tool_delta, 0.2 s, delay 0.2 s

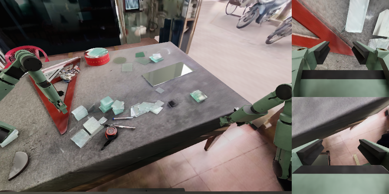R 458 596 391, 0 97 26, 100 0 -1, 75. L -502 575 485, -1 100 0, 83 0 -55, 53. Base. Camera 679, 0 70 71, 100 0 0

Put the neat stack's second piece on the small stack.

R500500500500500500500 L561538508500501503501 B500500499
